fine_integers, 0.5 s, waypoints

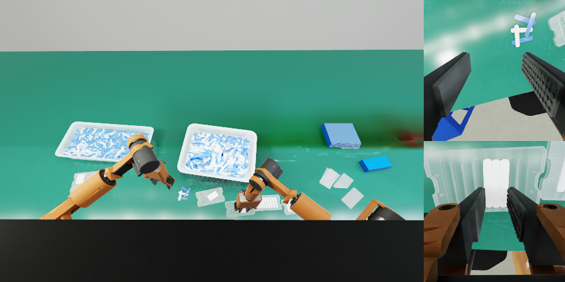R 281 -136 30, 0 0 -100, 8 -100 0, 23. L 350 204 154, 0 0 -100, -30 -96 0, 54. Base. Camera 60 0 944, 53 0 -85, 0 -100 0
28056,-13628,3017,31363,1236,74,2307,34977,20419,15438,31042,-4700,39,5416,0,0,0

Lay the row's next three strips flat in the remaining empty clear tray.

27951,-13890,2420,31387,1254,87,3328,34990,20495,15378,31051,-4719,36,5372,-40,-1,11
